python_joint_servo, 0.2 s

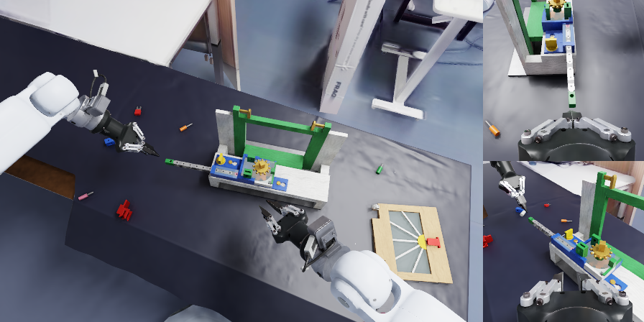R joints 19 24 -70 126 78 -22 3, 438 -29 175, 47 67 -58, 82 -58 1, 22. L joints -14 -22 57 -72 -38 -1 72, 506 315 116, 6 -63 -77, -100 -10 0, 0. Camera 198 -45 898, 42 14 -90, 31 -95 0
right.servo_j([0.327, 0.411, -1.226, 2.196, 1.370, -0.376, 0.059])
right.gripper.move(0.022)
left.servo_j([-0.249, -0.391, 0.994, -1.248, -0.656, -0.010, 1.256])
left.gripper.move(0.000)

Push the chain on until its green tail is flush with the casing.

right.gripper.move(0.023)
left.servo_j([-0.237, -0.396, 0.999, -1.251, -0.656, -0.013, 1.242])
